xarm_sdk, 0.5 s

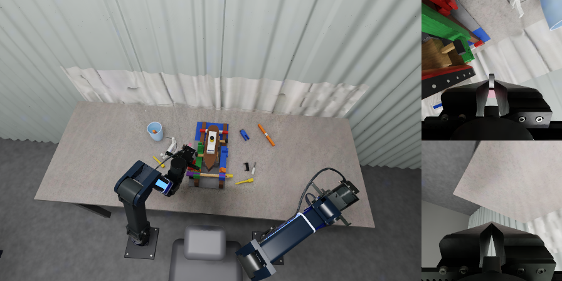R 141 -467 315, 32 -50 -80, 83 56 -2, 0. L 393 110 181, 91 -14 -38, 29 88 38, 8. Camera -82 -27 1173, 47 2 -88, 4 -100 0
right.set_servo_cartesian([141.1, -466.5, 315.1, -178.9, 36.6, 124.5])
right.set_gripper_position(0)
left.set_servo_cartesian([392.7, 110.1, 180.5, 135.2, 57.3, 121.9])
left.set_gripper_position(81)

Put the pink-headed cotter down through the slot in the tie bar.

right.set_servo_cartesian([141.1, -466.5, 314.8, -178.8, 36.6, 124.5])
left.set_servo_cartesian([394.6, 96.3, 231.5, 133.8, 74.6, 127.1])
left.set_gripper_position(0)
